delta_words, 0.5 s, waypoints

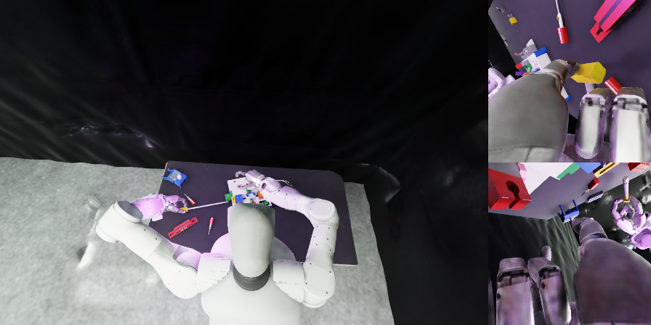R 0 1184 615, -73 68 7, 13 25 -96, 49, tips -44 -65 202, -41 -123 201, -18 -75 99, 1 -78 91, 19 -87 80. L -298 1221 456, 58 77 -28, -21 47 85, 17, tips -40 83 194, -40 110 196, -17 75 101, 3 76 93, 21 82 84. Camera 1324, 2 85 53, 100 -2 0

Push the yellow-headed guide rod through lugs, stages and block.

R right 0 open 2t500499500i500500500 L right 6 down 2 away 6 tipnear 1 close 7t500499500i500500500
